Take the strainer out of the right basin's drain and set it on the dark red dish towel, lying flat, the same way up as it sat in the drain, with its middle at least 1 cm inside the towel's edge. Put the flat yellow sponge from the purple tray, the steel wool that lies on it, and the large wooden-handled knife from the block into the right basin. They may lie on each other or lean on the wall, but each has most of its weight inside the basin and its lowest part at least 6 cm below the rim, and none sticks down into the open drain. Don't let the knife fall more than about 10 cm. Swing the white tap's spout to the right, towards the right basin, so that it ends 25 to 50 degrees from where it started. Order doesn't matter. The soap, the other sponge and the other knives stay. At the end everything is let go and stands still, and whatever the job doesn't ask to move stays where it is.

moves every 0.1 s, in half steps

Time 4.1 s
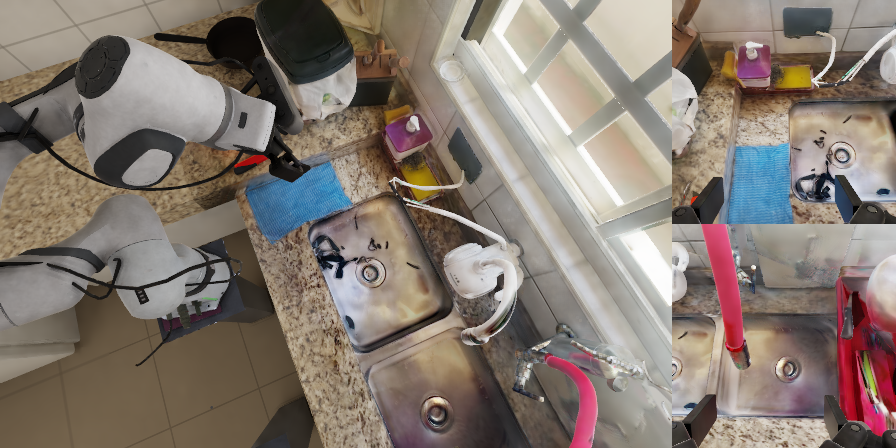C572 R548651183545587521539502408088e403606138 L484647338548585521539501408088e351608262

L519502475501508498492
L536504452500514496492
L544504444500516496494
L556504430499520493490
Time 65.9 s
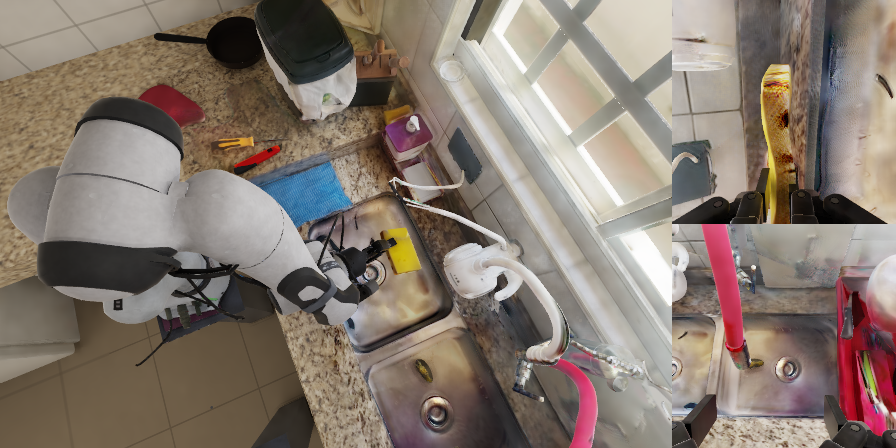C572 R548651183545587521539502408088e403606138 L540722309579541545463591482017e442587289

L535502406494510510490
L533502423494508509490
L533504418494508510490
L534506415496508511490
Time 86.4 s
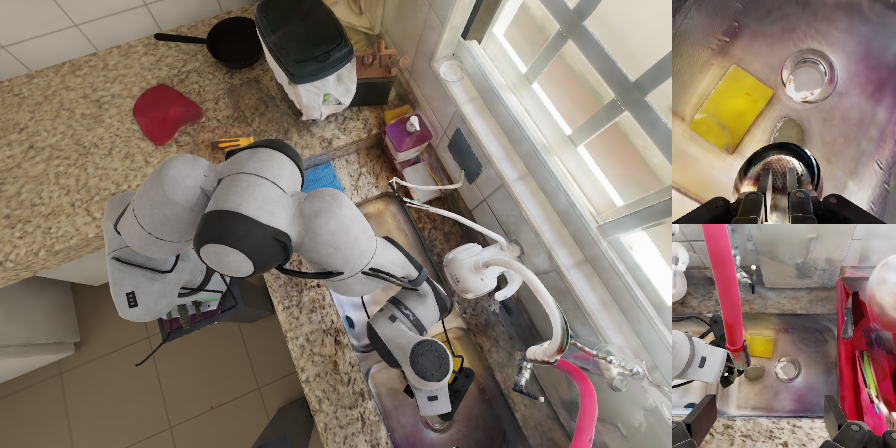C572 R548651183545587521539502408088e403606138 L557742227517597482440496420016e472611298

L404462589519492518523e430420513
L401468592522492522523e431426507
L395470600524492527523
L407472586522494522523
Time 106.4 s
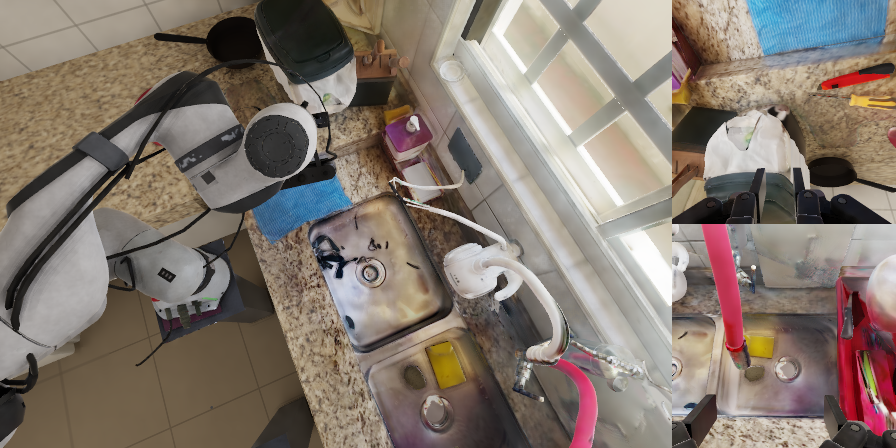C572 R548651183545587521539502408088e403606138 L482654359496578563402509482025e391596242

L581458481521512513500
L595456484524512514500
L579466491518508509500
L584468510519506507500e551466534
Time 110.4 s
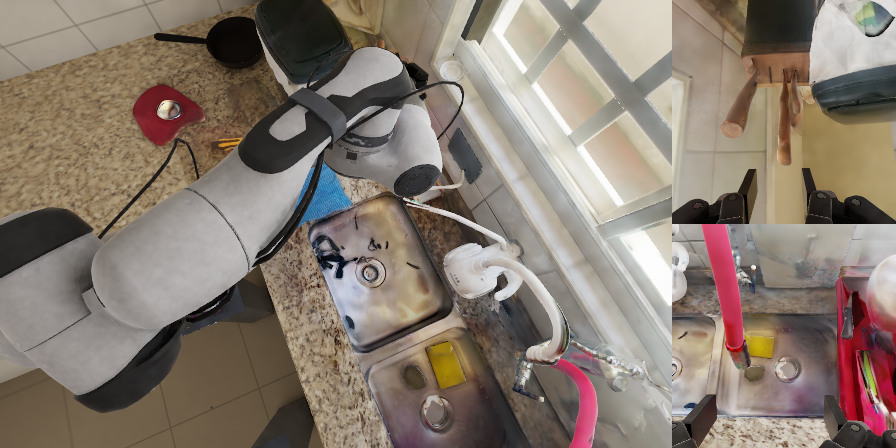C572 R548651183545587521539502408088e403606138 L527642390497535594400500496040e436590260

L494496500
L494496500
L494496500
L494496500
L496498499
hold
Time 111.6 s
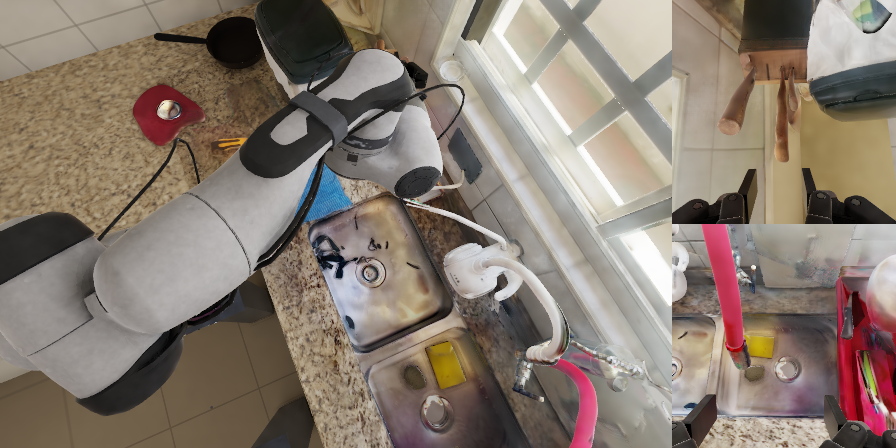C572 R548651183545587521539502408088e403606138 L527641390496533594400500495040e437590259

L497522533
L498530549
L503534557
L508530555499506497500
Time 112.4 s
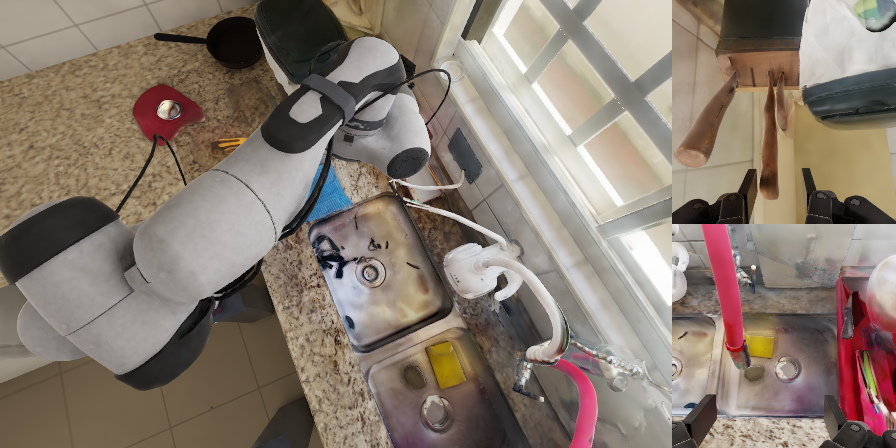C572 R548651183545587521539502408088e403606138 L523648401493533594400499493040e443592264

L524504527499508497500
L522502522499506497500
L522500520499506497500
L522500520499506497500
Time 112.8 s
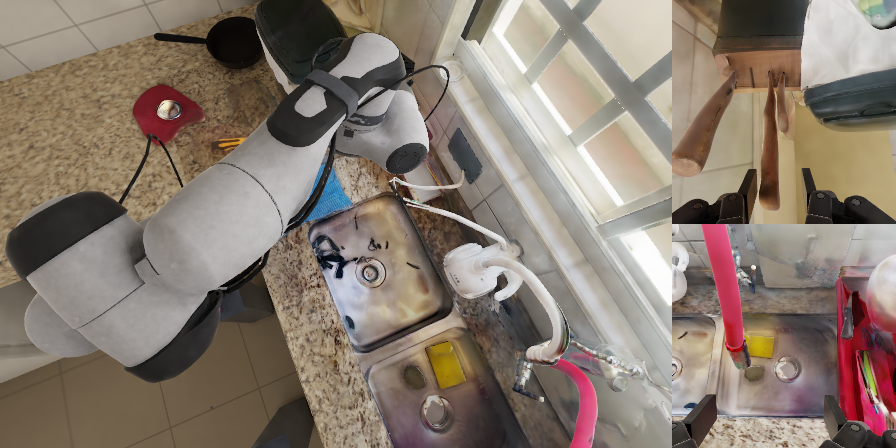C572 R548651183545587521539502408088e403606138 L523650404493533594400499493040e445592266

L522500522499506497500
L521500523499506497500
L520498521499506497500
L522496515500508496500
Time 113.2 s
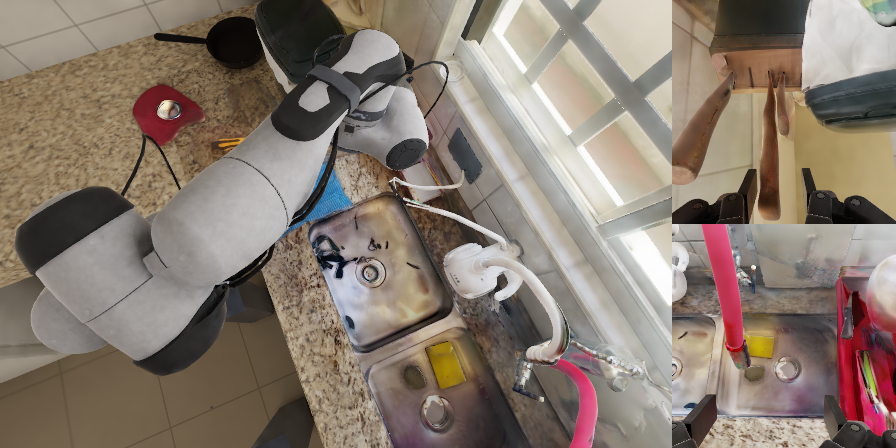C572 R548651183545587521539502408088e403606138 L523651406493534594400499493040e446592267

L522494509500508496500
L521494506499506497460
L520494504499506497460
L519494506499506497463
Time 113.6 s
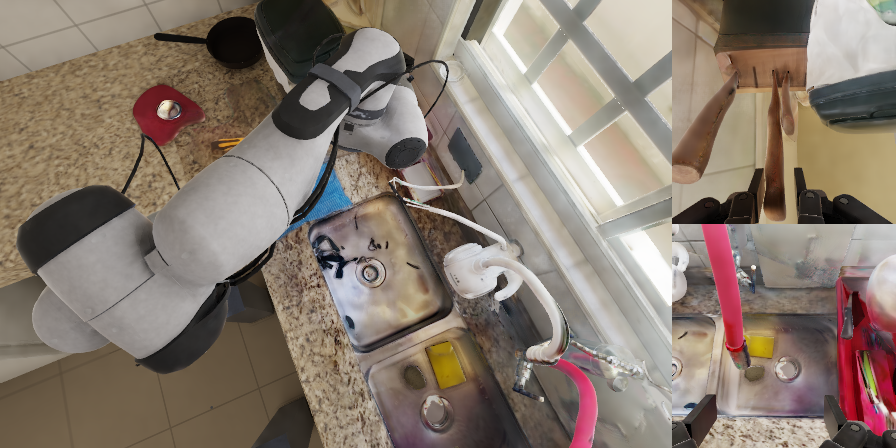C572 R548651183545587521539502408088e403606138 L524651406494534594400500494023e447592268

L515494506499504497472
L506496507500502500482
L500496506500500500486
L499498504500500500486
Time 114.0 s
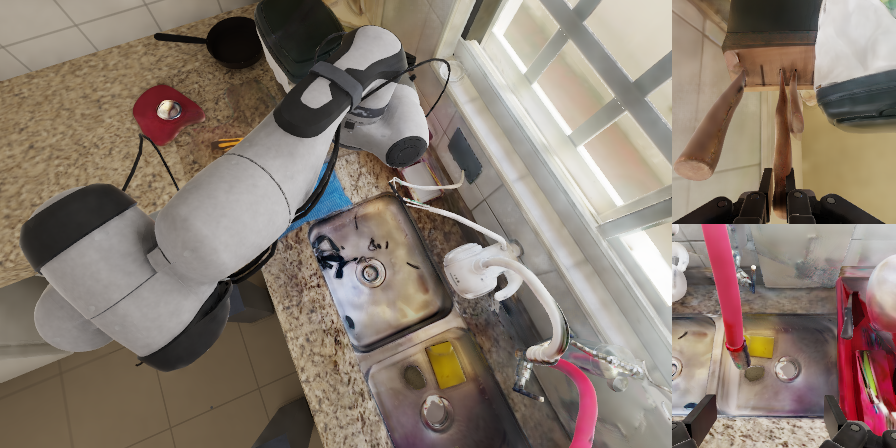C572 R548651183545587521539502408088e403606138 L526650407496534594400500495013e447592268

L499498502500500500486
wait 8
L500478489
L501454477
L503432467
L503418456
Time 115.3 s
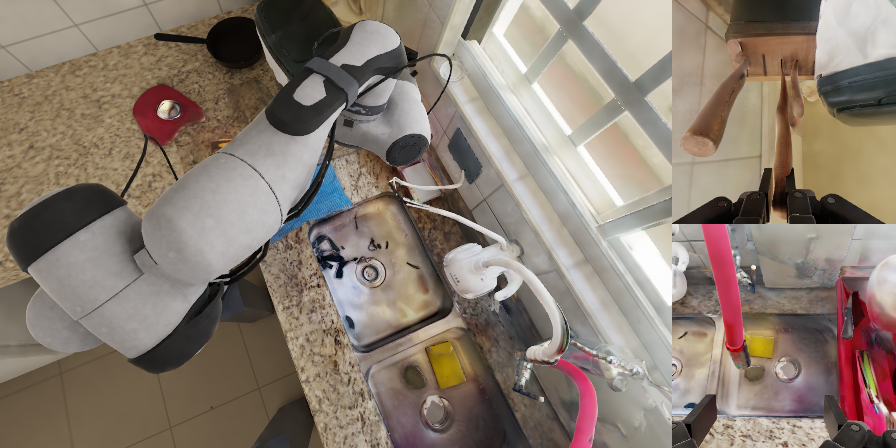C572 R548651183545587521539502408088e403606138 L526647406496533594400501496013e445591268

L502416451
L501418449
L501420449
L501424449
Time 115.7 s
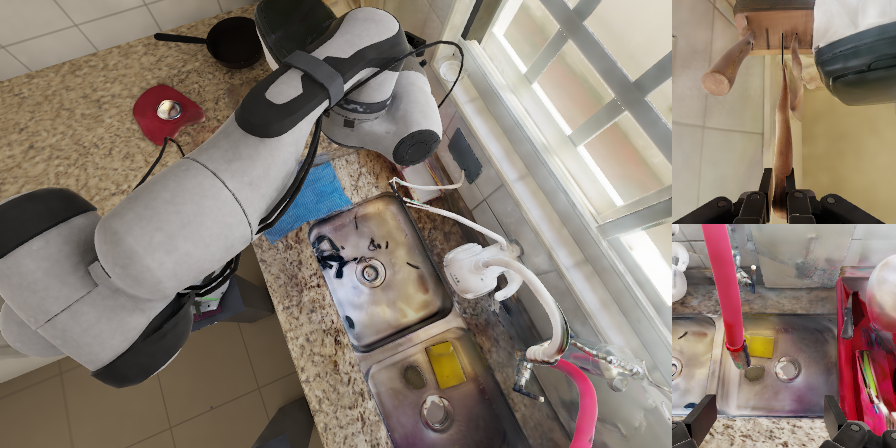C572 R548651183545587521539502408088e403606138 L526632400496532595400502496013e438589265

L501428449495500502490
L502428447495500502490
L502424442494500504490
L500418440494500504490
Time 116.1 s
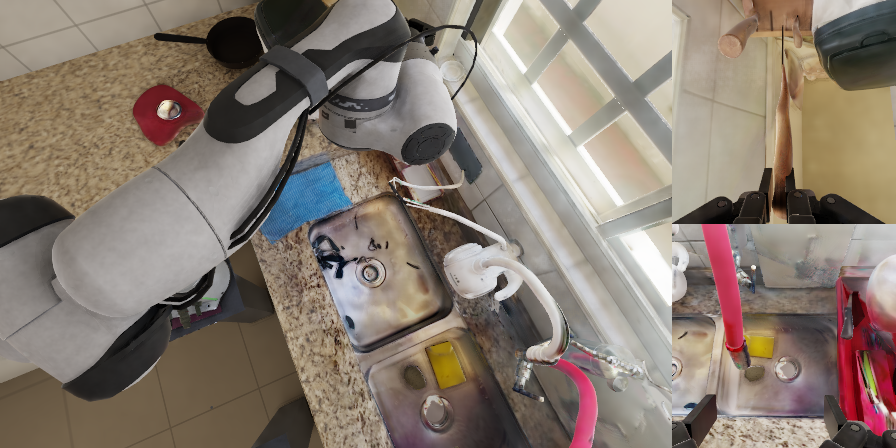C572 R548651183545587521539502408088e403606138 L527620394497532595400502496013e433588263

L500408435494500504490
L500402431494500504490
L498430445494500504490
L497460460
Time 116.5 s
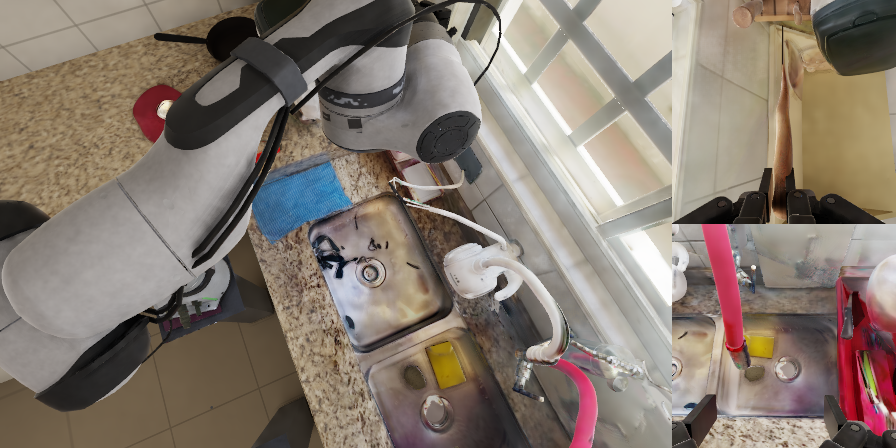C572 R548651183545587521539502408088e403606138 L528607388497532595400502496013e429587261

L493488474
L490502481496500505490
L492502482
L494500483
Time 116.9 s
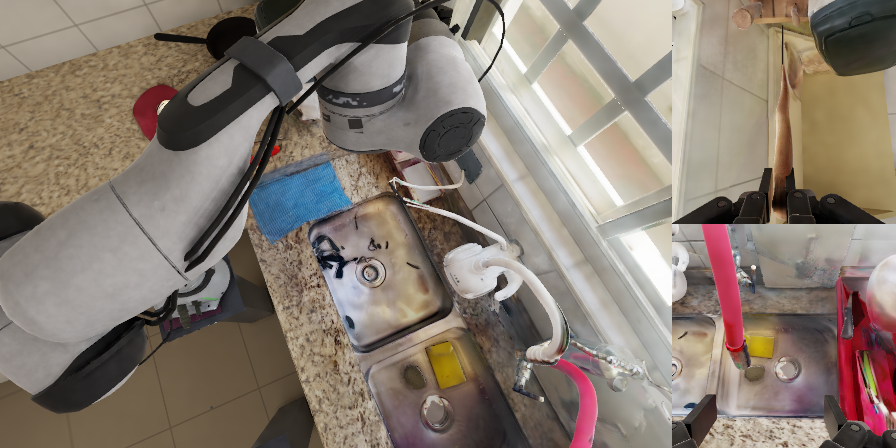C572 R548651183545587521539502408088e403606138 L528607387497534594400501496013e428587261

L495500485
L495500491
L495502496
L496504500
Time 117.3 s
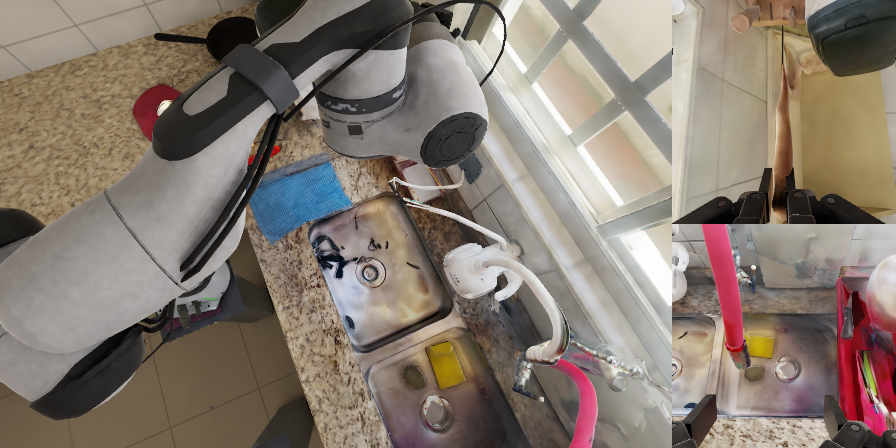C572 R548651183545587521539502408088e403606138 L527606385496534594400500496013e428587259

L497504503
hold
hold
hold
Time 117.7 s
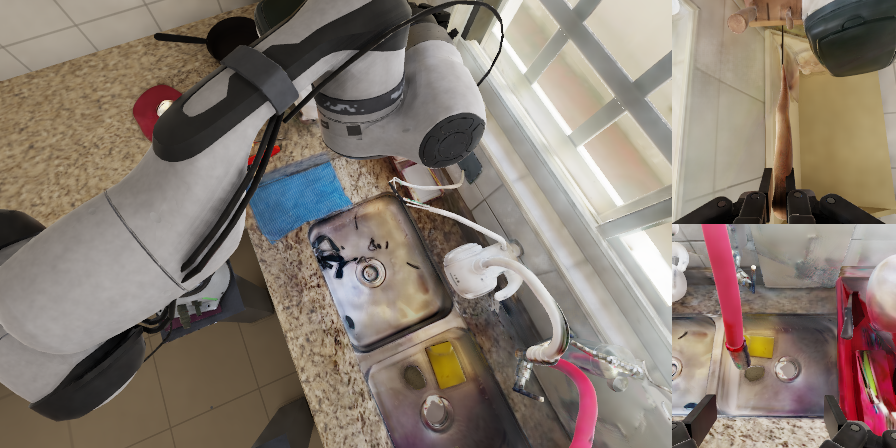C572 R548651183545587521539502408088e403606138 L527607385496534594400500495013e428587259

L504500500
L504500500
L504500500
L504500500
L504500501
L505496472
L508492443
L506490431
L492494417497496501490
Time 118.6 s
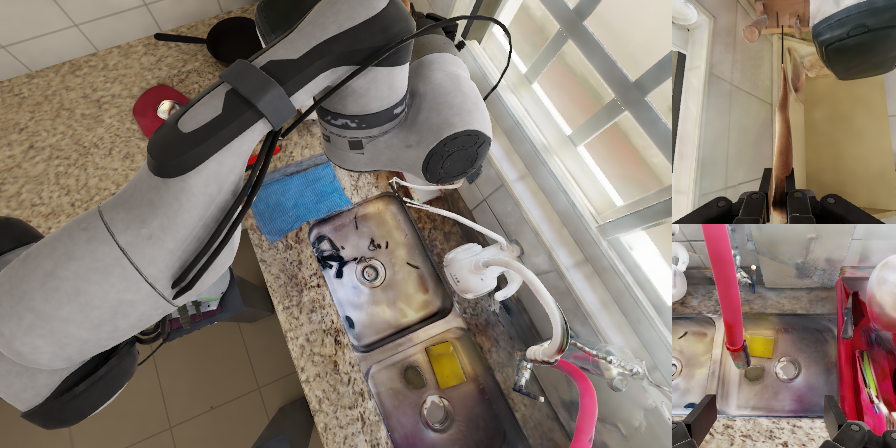C572 R548651183545587521539502408088e403606138 L529606380498535594400501498013e426588257

L481500413495492502490
L475506408491490501490
L476504430493492501490
L469514433488490502490
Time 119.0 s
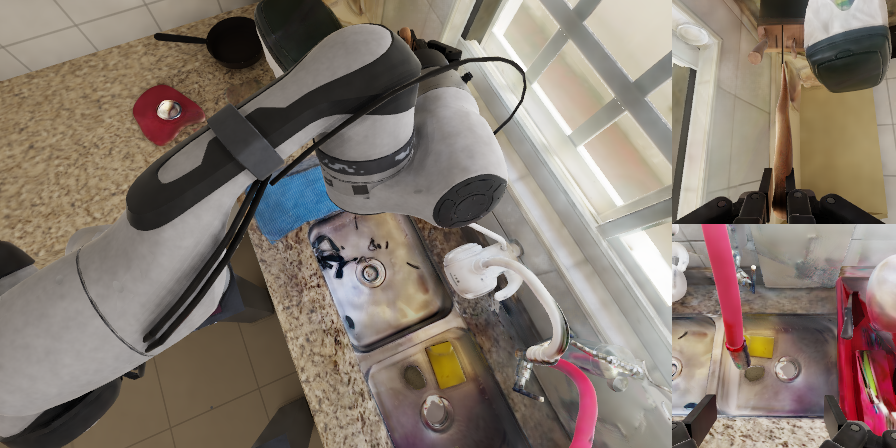C572 R548651183545587521539502408088e403606138 L528607365496538592400502495013e422590251

L460522432484488502490
L454532426478488502490
L462526439482490501490
L463526438482490501490
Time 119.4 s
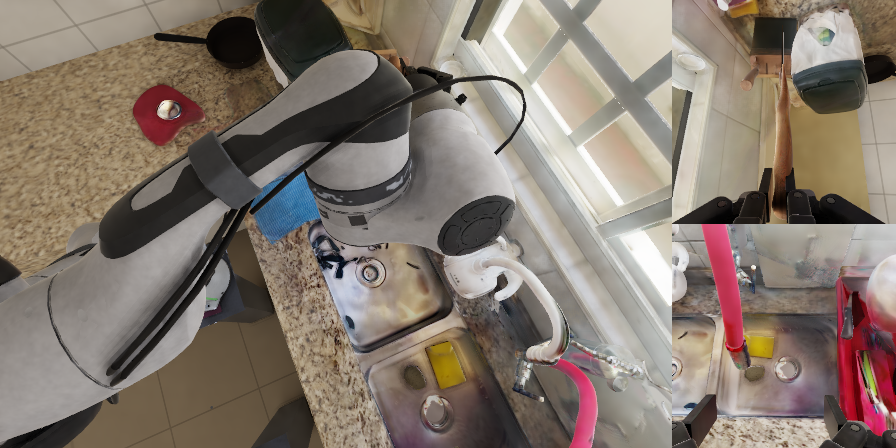C572 R548651183545587521539502408088e403606138 L524611354493547588400503490013e418590249

L460530432480488501490
L458534423478488502490
L465526436482490501490
L469526433482490501490
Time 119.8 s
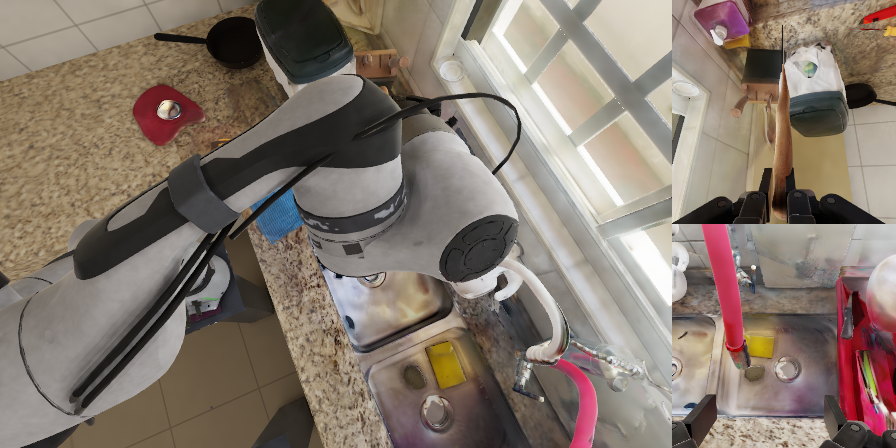C572 R548651183545587521539502408088e403606138 L520616344489556582401502486013e414591247

L469532432478490500490
L470538423477488499490
L475528438481490499490
L480530436482490497490
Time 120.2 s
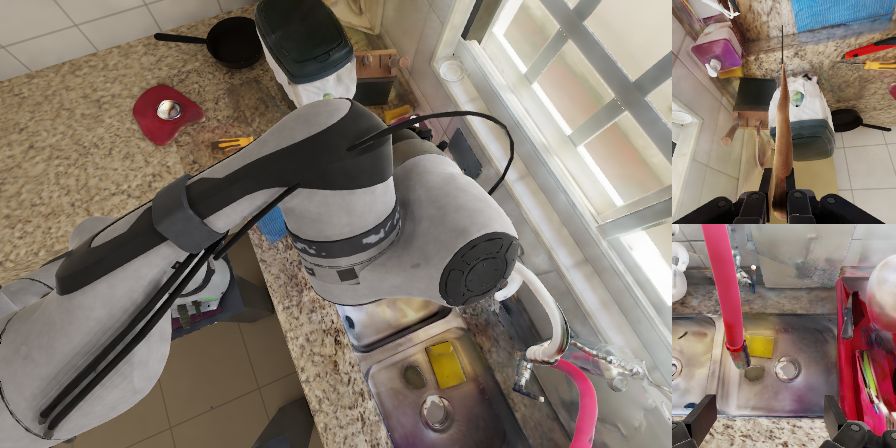C572 R548651183545587521539502408088e403606138 L517621334487564576401501483013e411591246

L485536431478488496490
L486544421476488495490
L489534437481488494490
L494538435481490494490
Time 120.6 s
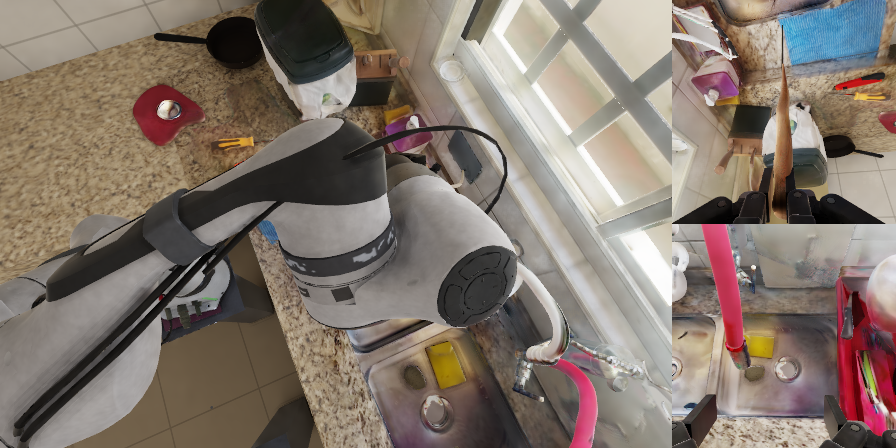C572 R548651183545587521539502408088e403606138 L515628323487573568402501480013e409592245

L497544432481488494490
L498554424476488495490e494486521
L499546439482490497490e496486522
L501552438480490496490
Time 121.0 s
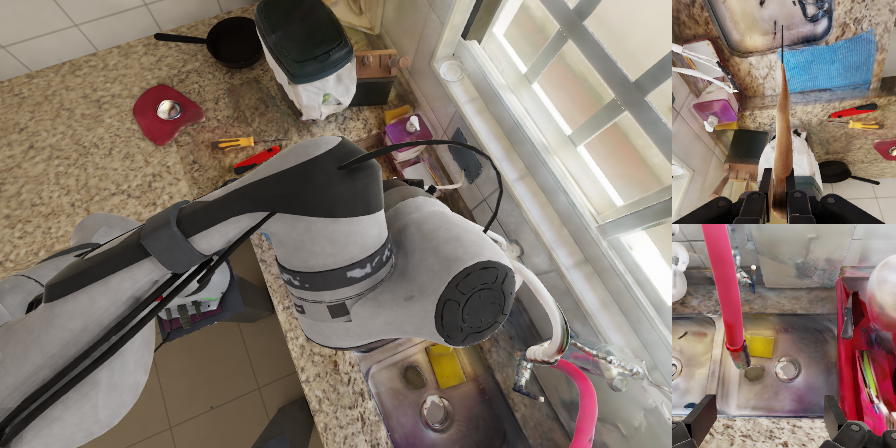C572 R548651183545587521539502408088e403606138 L515634313488579560403503477013e407591246

L505560435478490496490
L506568427475488497490
L504556441479490498490
L505558439479490498490
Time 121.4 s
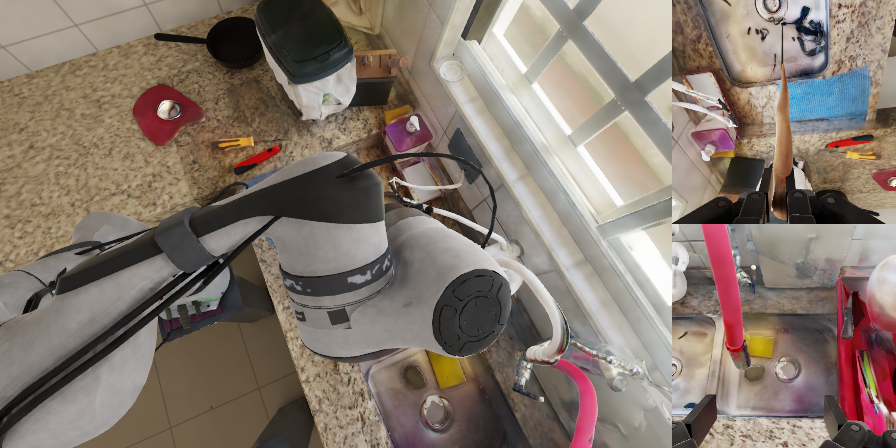C572 R548651183545587521539502408088e403606138 L517641304489585551403503475013e406591247

L505560435478490496490
L506568425476490495490
L508556438482490497490
L509558439481492494490
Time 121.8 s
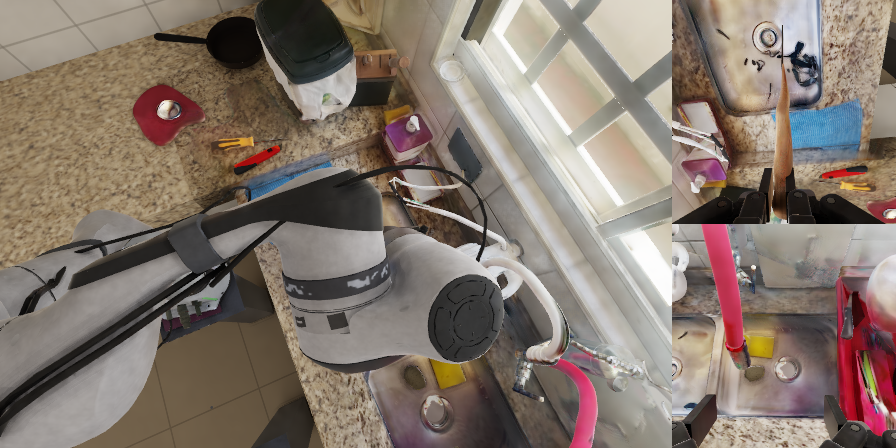C572 R548651183545587521539502408088e403606138 L517649294490590541404502472013e405590248

L515560435479492494490
L516568429477490493490
L515558441481492494490
L514560439481492494490e503484529
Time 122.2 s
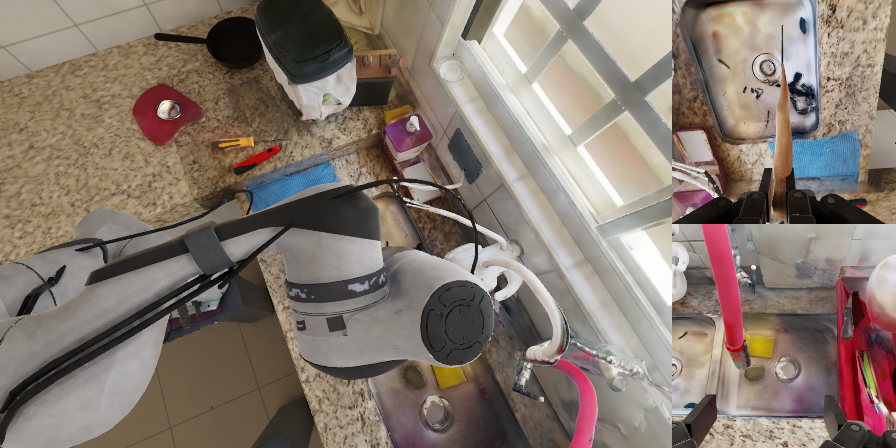C572 R548651183545587521539502408088e403606138 L518656286492594533405502470013e405590249

L515562435479490494490
L515570424475490492490
L514560439481492494490
L514562439480492496490
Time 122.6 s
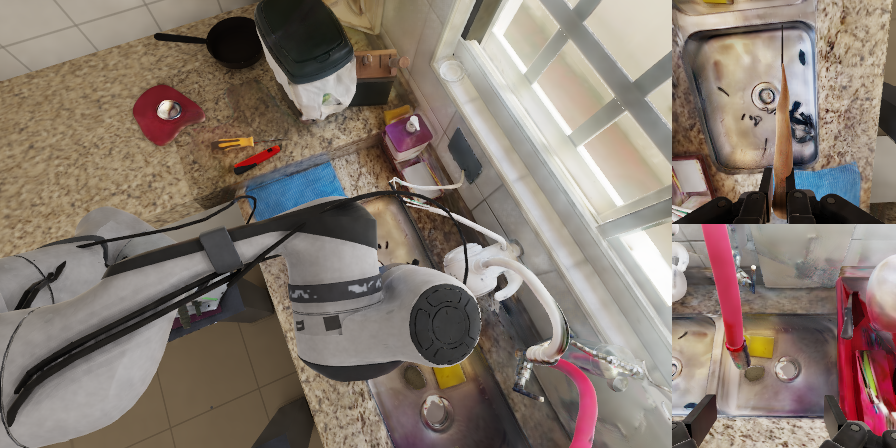C572 R548651183545587521539502408088e403606138 L520665276495597522405502468013e404588251

L515566435478492496490
L518572428476490495490
L513560441481492494490
L514564439481492494490
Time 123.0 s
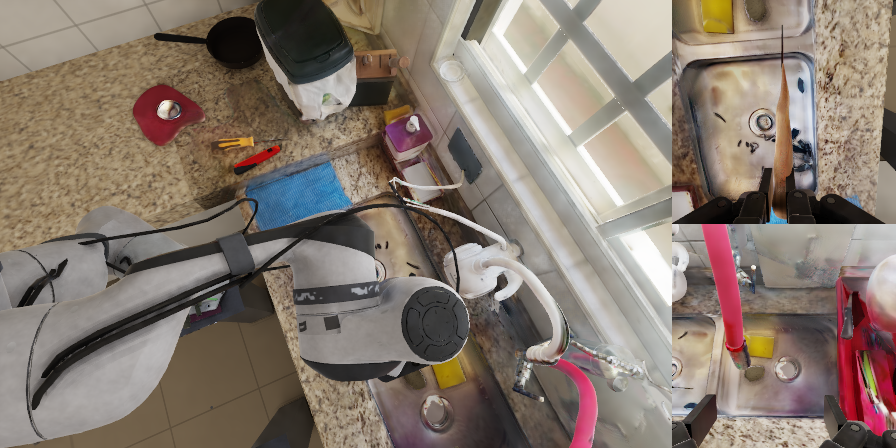C572 R548651183545587521539502408088e403606138 L522673268498599512406502466013e405587253

L517566436479492494490
L518576429476492495490
L515564441482492497490
L515566441482492497490
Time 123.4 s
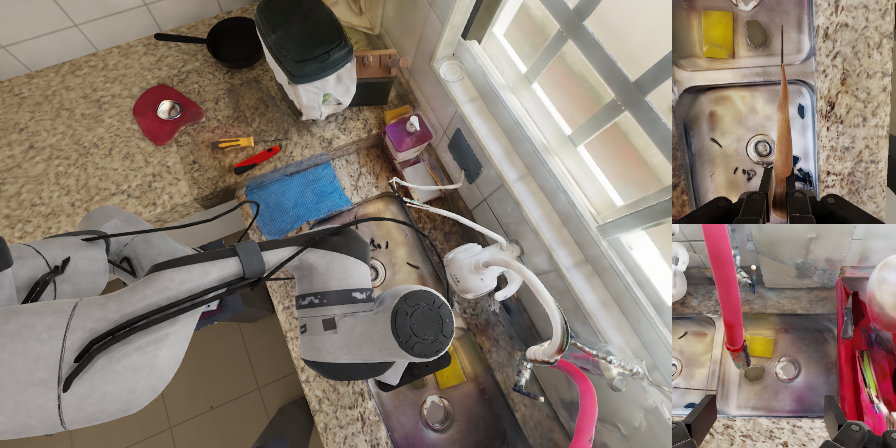C572 R548651183545587521539502408088e403606138 L524681260501600504406502465013e406586255

L518568438480492496490e540480551
L523576432476492495490e547478560
L517564442479494498490
L518566440477494497490
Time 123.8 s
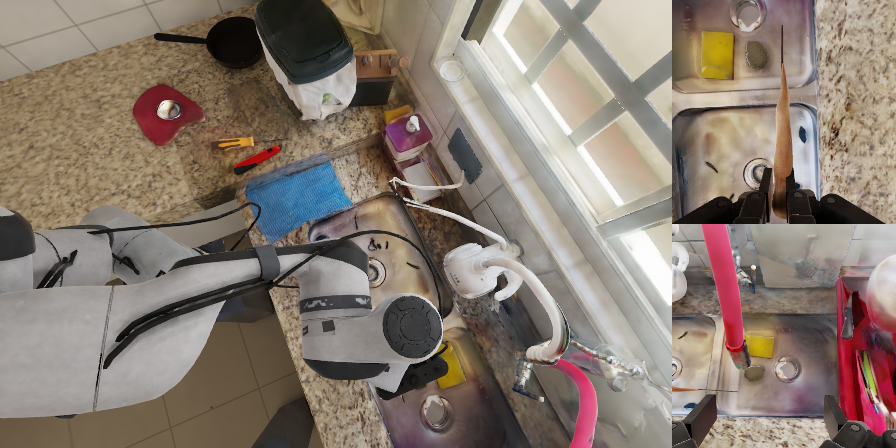C572 R548651183545587521539502408088e403606138 L527691252504600496407503464013e411584260

L525570439475494497490
L529578434474494496490
L521562442477494497490
L519552447478494500490
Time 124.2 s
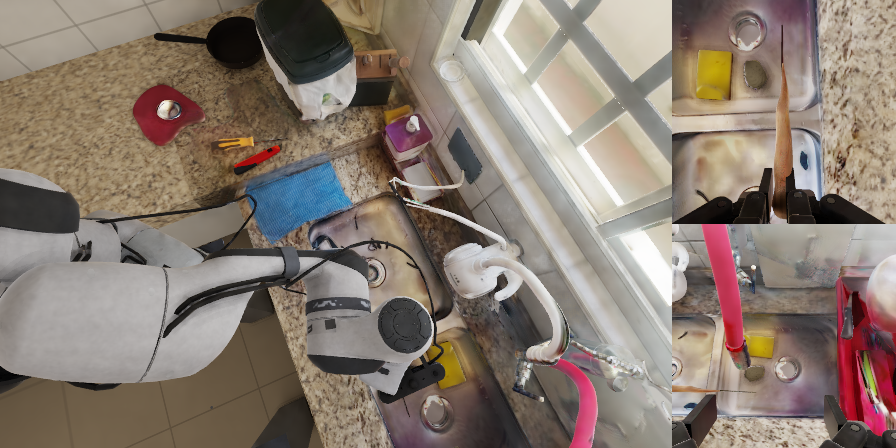C572 R548651183545587521539502408088e403606138 L529701246507599489407502463013e418583266

L520534456481496499490
L526542452480496496490
L529552445479496494490
L526544450483498493490
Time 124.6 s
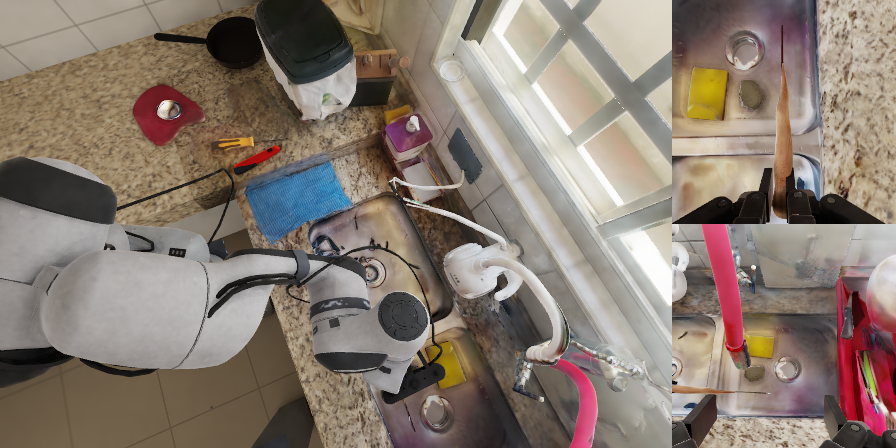C572 R548651183545587521539502408088e403606138 L531710240508597477408499462013e426584269

L529556454488500493490
L535564451488500493490
L541570445486500492490
L539558455490500492490
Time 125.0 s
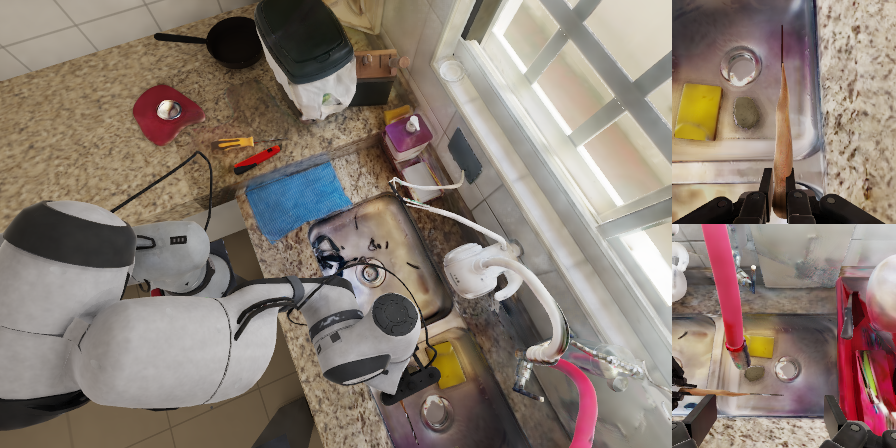C572 R548651183545587521539502408088e403606138 L533720234511595470408499461013e431588259

L542558454490502492490
L545560447486502492490
L548566440482500491490
L542552448486500492490
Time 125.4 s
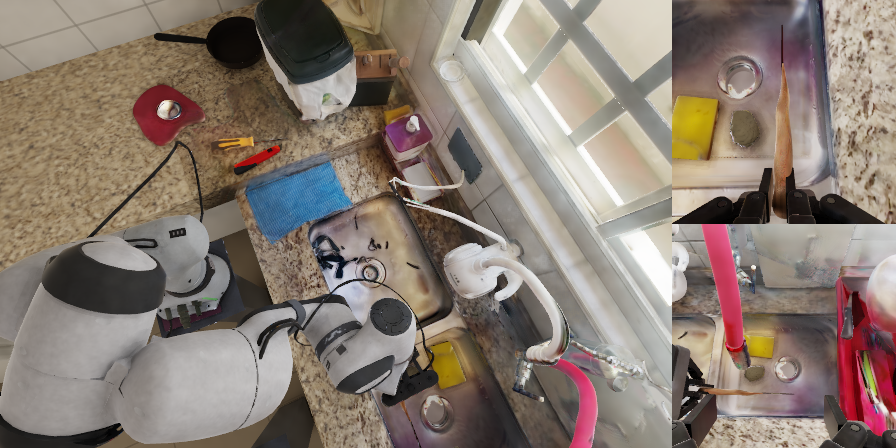C572 R548651183545587521539502408088e403606138 L537730228514592465408499461013e436595251

L541558447488500493490
L542560444486502492490
L540556443485502494490
L539564445487502495490
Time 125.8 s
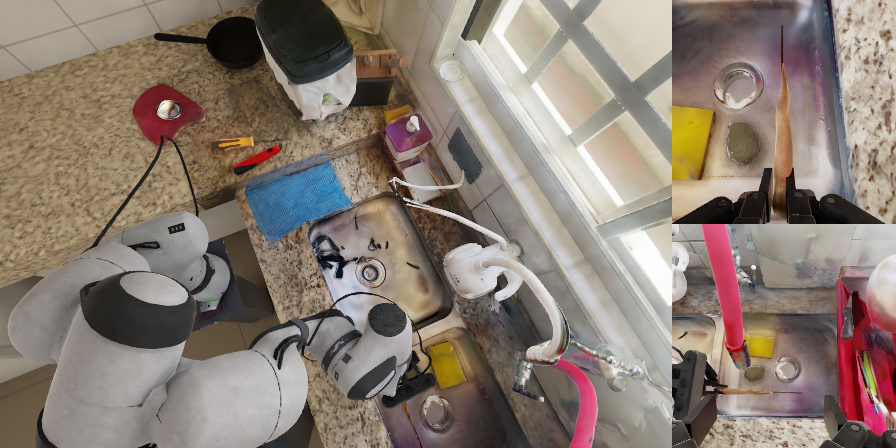C572 R548651183545587521539502408088e403606138 L540740224517590461408500461013e442602245

L538568442486502497490
L536574437488502497490
L535580434488502497490e541582452
L535584434490502498490e537588450
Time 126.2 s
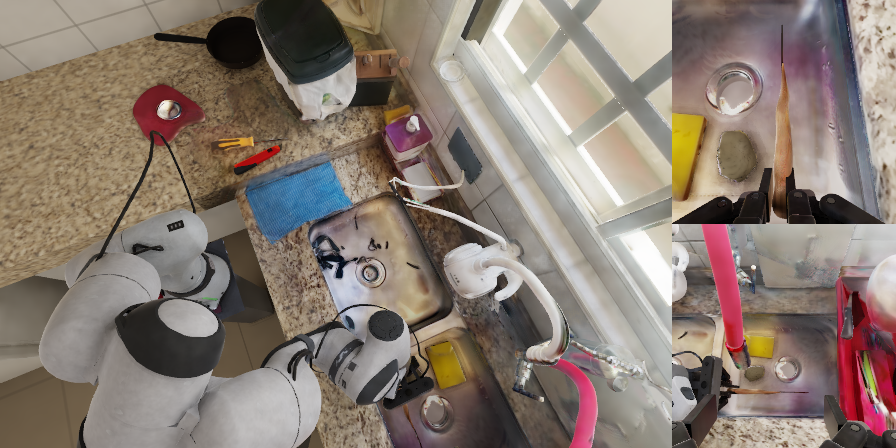C572 R548651183545587521539502408088e403606138 L542752219519589459408501461013e447612238

L534586436490502498490
L532576442495502502490
L527566448499502504490
L527552455506500507490e512570466
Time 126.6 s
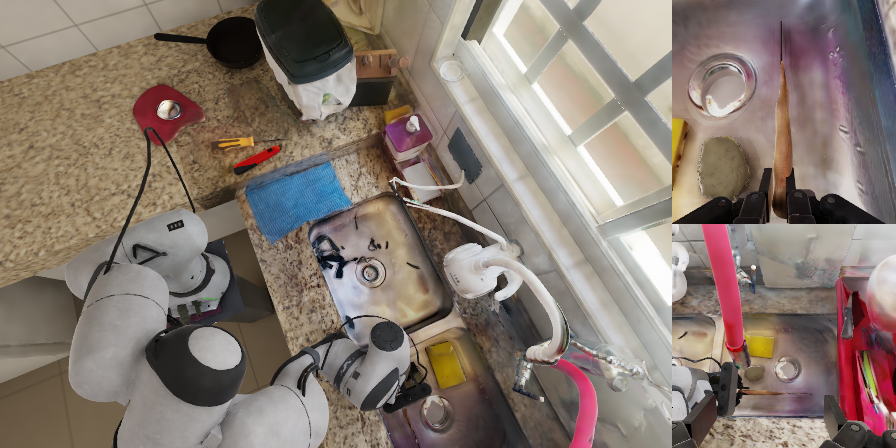C572 R548651183545587521539502408088e403606138 L544764215518590460407502463013e450623232

L523546458511498511490e503566465
L515534463509498510490
L509536467513498512490
L505534472514498512490
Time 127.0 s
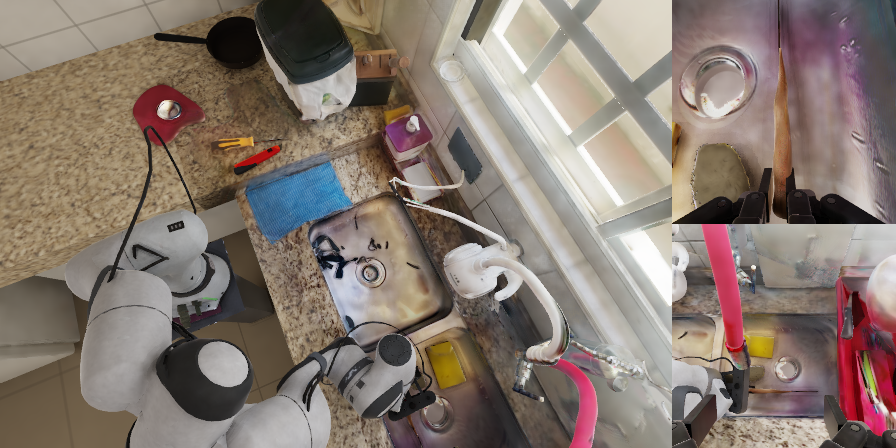C572 R548651183545587521539502408088e403606138 L546769213516593465407502462013e451629228

L504532474515498510490
L505526476511498509490
L504524478510498508490
L504522478510498508490
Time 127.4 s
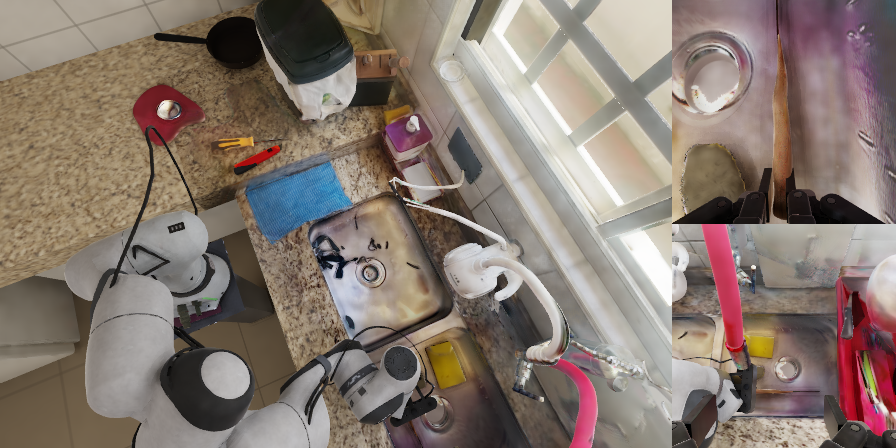C572 R548651183545587521539502408088e403606138 L547773212513595472407502463013e450634226

L504520478511498509490
L503520477511498509490
L503520475510498508490
L501514477505498509518
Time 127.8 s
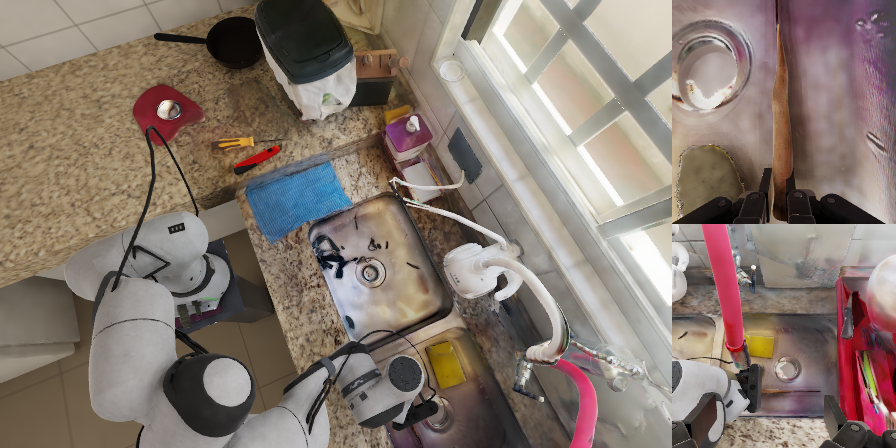C572 R548651183545587521539502408088e403606138 L547775212512597477407502463013e450637224

L500510478503498508518
L499504480501496507518
L499500480500496506511
L497498480498498506500
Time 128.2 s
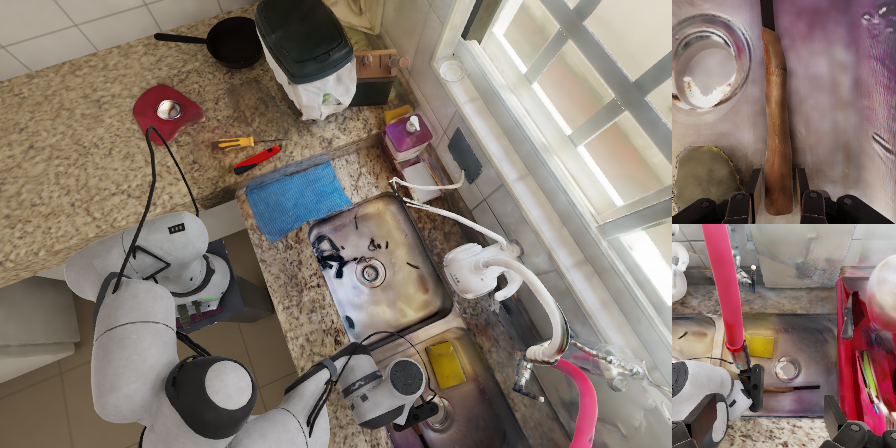C572 R548651183545587521539502408088e403606138 L547777212511597479407502463032e450639224

L497496480498498506500
L497496481
L499498487
L500500494
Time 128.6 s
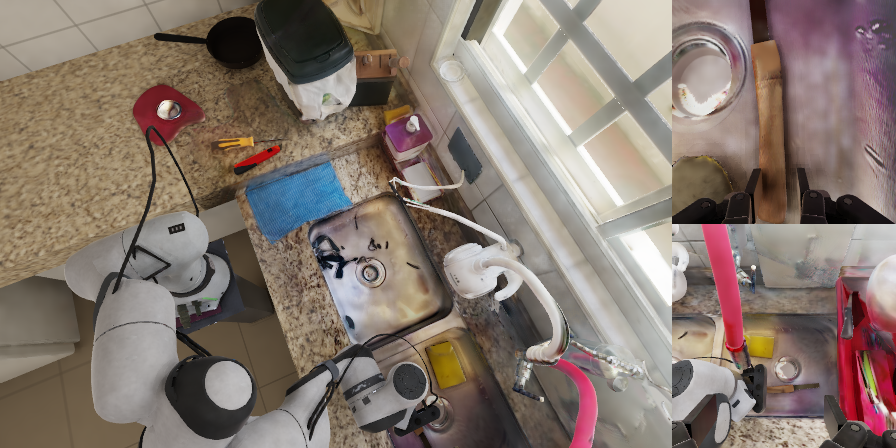C572 R548651183545587521539502408088e403606138 L547776209509597478408500462032e450639224

hold
hold
hold
hold
